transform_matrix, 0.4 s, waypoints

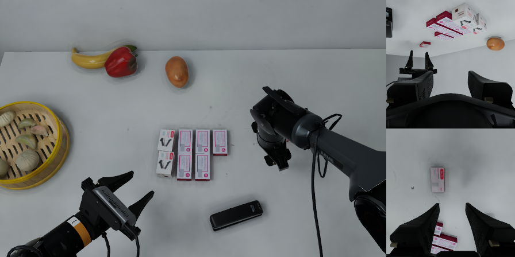R 314 -146 69, 9 -14 -99, -95 -32 -4, 56. L 188 140 162, 69 -60 -41, 67 74 4, 52. Camera 3 2 830, 43 4 -90, 3 -100 -3
right matrix: 0.306 -0.947 0.093 0.314 -0.937 -0.317 -0.145 -0.146 0.167 -0.043 -0.985 0.069; gripper: 0.056
left matrix: -0.280 0.667 0.690 0.188 0.298 0.744 -0.598 0.140 -0.913 0.038 -0.407 0.162; gripper: 0.052

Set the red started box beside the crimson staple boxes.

right matrix: 0.265 -0.952 0.153 0.374 -0.902 -0.301 -0.309 -0.190 0.340 -0.057 -0.939 0.064
left matrix: -0.246 0.436 0.866 0.191 0.183 0.898 -0.400 0.207 -0.952 0.060 -0.301 0.182
